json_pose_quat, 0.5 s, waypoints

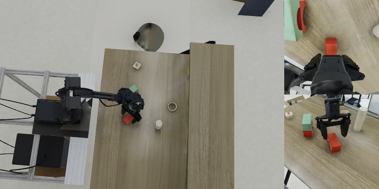R 253 -8 54, -20 -26 -94, 78 -62 0, 48. Camera 318 -226 1323, -1 24 -97, 100 5 0
{"arm": {"position": [0.253, -0.008, 0.054], "rotation": [0.074, 0.888, 0.428, -0.149], "gripper": 0.048}}

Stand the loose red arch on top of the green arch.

{"arm": {"position": [0.252, -0.008, 0.027], "rotation": [0.074, 0.891, 0.423, -0.151], "gripper": 0.049}}
